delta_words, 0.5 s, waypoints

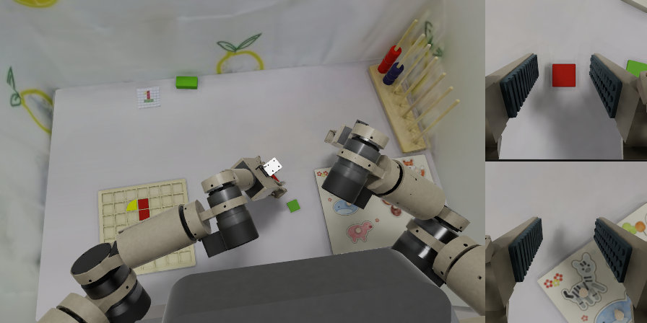R 251 832 317, 16 94 30, 88 0 -47, 44. L 78 862 250, 38 88 29, 60 0 -80, 44. Camera 904, 0 95 32, 100 0 0

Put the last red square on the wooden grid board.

R right 0 open 1 L down 24 tipaway 0 open 1
